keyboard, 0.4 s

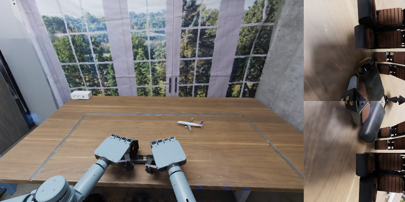R 23 514 426, -1 98 17, -18 17 -97, 39, tips -78 -77 106, -84 -132 118, -56 -134 113, -14 -82 62, 5 -92 53. L -92 517 433, 13 99 8, 2 -8 100, 39, tips -73 78 105, -80 134 114, -52 134 110, -12 82 61, 8 92 53. Base. Camera 526, 0 47 88, 100 0 0

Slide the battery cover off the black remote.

R> d60 f1 w2 x8 thumb 3 0 -1 index 1 1 0 middle 1 1 0 L> x35 thumb -1 1 -1
